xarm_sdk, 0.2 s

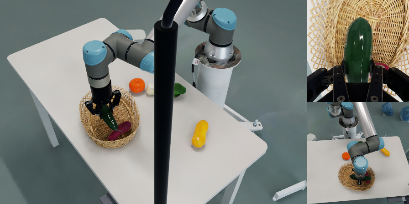R 607 402 89, 0 0 -100, -95 -32 0, 44. Camera 572 1229 1012, -13 -67 -73, -98 18 0
arm.set_servo_cartesian([607.3, 402.4, 89.2, 179.9, 0.2, -71.4])
arm.set_gripper_position(428)

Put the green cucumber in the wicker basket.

arm.set_servo_cartesian([628.9, 362.9, 68.1, 179.7, 0.1, -67.8])
arm.set_gripper_position(46)
